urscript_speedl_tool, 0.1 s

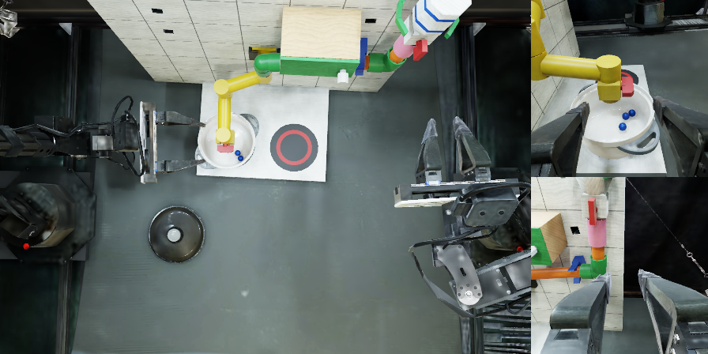R 237 592 123, -5 8 100, 100 -2 5, 25. L -135 840 143, 99 15 2, 2 1 -100, 64. Camera 949, -1 100 9, 100 1 0

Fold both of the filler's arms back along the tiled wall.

speedl(in_tool([0.000, 0.000, 0.000, 0.00, 0.00, 0.00]), a=5) # right
rq_move(160) # right
speedl(in_tool([-0.016, -0.015, 0.016, -0.10, 0.04, 0.15]), a=5) # left
rq_move(18) # left
